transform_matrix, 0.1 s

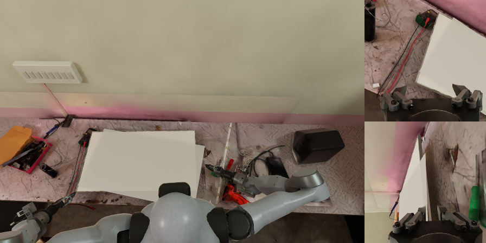R 392 -176 66, 56 77 -30, -10 -30 -95, 23. L 245 589 154, 70 -16 -70, 19 -90 40, 89. Camera -129 -27 1360, 55 -1 -83, -6 -100 -3
right matrix: 0.822 -0.096 0.562 0.392 -0.562 -0.302 0.770 -0.176 0.095 -0.949 -0.302 0.066; gripper: 0.023
left matrix: 0.691 0.194 0.697 0.245 0.412 -0.897 -0.159 0.589 0.594 0.396 -0.700 0.154; gripper: 0.089

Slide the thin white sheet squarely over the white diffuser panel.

right matrix: 0.823 -0.087 0.562 0.394 -0.559 -0.297 0.774 -0.175 0.100 -0.951 -0.293 0.069
left matrix: 0.697 0.193 0.691 0.243 0.407 -0.899 -0.160 0.588 0.591 0.393 -0.705 0.152; gripper: 0.090
